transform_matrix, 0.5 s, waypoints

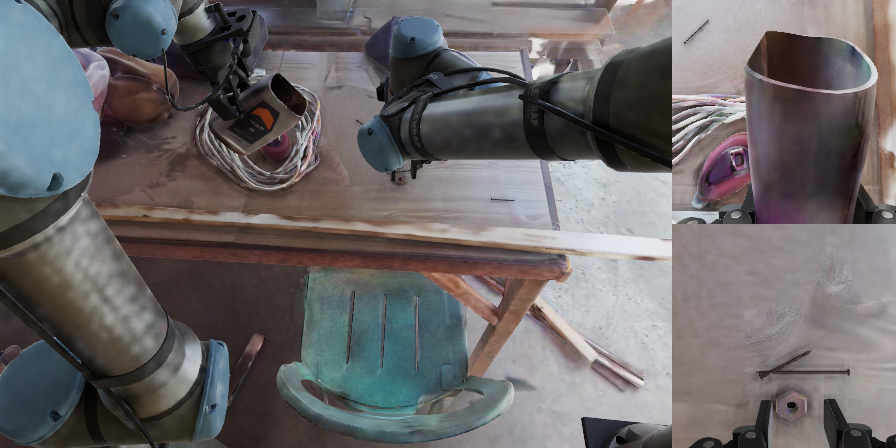R 521 -28 25, 0 0 -100, 22 -98 0, 38. L 521 262 174, 0 -28 -96, -100 -1 0, 57. Camera -111 -5 764, 56 11 -82, 11 -99 -6
right matrix: 0.976 0.217 0.002 0.521 0.217 -0.976 -0.001 -0.028 0.002 0.001 -1.000 0.025; gripper: 0.038
left matrix: 0.013 -1.000 0.001 0.521 -0.961 -0.012 -0.277 0.262 0.277 0.002 -0.961 0.174; gripper: 0.057

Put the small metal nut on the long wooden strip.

right matrix: 0.976 0.219 0.001 0.521 0.219 -0.976 -0.002 -0.024 0.001 0.002 -1.000 0.022
left gripper: 0.016
